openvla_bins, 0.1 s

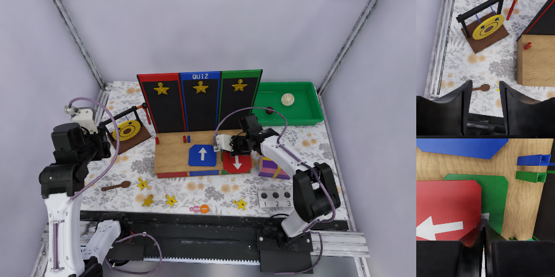R 114 45 1021, -48 20 86, -6 -98 19, 0. L -349 20 795, -8 -41 91, 100 -8 6, 40. Camera 999, 1 -51 -86

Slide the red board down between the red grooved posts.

128 126 128 130 127 129 0 130 129 128 130 128 130 121
